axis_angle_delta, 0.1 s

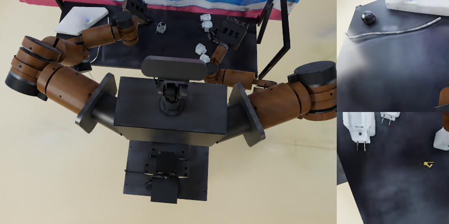R 502 -255 89, 18 8 -98, -48 87 -2, 75, tips -95 -69 153, -120 -146 156, -97 -166 152, -37 -90 43, -19 -109 36. L 587 266 44, -13 40 -91, 85 51 10, 54, tips -93 71 151, -115 138 150, -80 144 150, -36 90 44, -19 109 34. Camera -296 -2 1281, 27 1 -96, 8 -100 1

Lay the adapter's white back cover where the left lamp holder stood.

right position: -1.0 -2.3 0.1; rotation: -0.91 0.00 -0.41 6.0; gripper: 7.4; thumb: 0.1 0.0 0.0; index: 0.0 0.0 0.0; middle: 0.1 0.1 0.0; ring: 0.0 0.0 0.0; little: 0.0 0.0 0.0
left position: 0.0 0.0 0.0; gripper: 5.3; thumb: 0.0 0.0 0.0; index: 0.0 0.0 0.0; middle: 0.0 0.0 0.0; ring: 0.0 0.0 -0.1; little: 0.0 0.0 0.0
